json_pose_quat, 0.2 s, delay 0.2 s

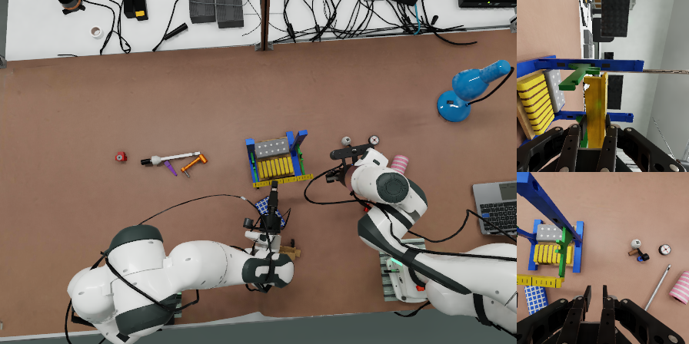R 354 -211 247, 25 4 -97, 15 -99 0, 22. L 331 7 187, 98 -18 -3, 3 0 100, 33. Camera 237 72 1203, 14 -1 -99, -7 -100 0
{"right": {"position": [0.354, -0.211, 0.247], "rotation": [0.011, -0.989, -0.075, -0.127], "gripper": 0.022}, "left": {"position": [0.331, 0.007, 0.187], "rotation": [0.538, 0.549, 0.460, 0.444], "gripper": 0.033}}

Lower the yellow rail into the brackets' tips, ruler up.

{"right": {"rotation": [0.010, -0.989, -0.075, -0.127]}, "left": {"position": [0.331, 0.010, 0.186], "rotation": [0.529, 0.554, 0.470, 0.438], "gripper": 0.000}}
